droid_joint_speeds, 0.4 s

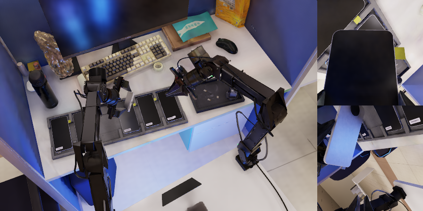R joints 9 85 73 -46 -50 66, 322 -110 230, 18 82 -54, -57 -36 -74, 6. L joints -21 121 116 -61 29 -65, 416 29 159, 7 -60 -80, 57 -64 52, 76. Camera -226 225 1209, 45 -24 -86, -48 -88 -1

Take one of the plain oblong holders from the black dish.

[-0.24, 0.39, 0.46, -0.98, 0.24, -1.33, 0.85, -0.03, -0.16, -0.27, 0.19, -0.36, 0.38, 0.30]
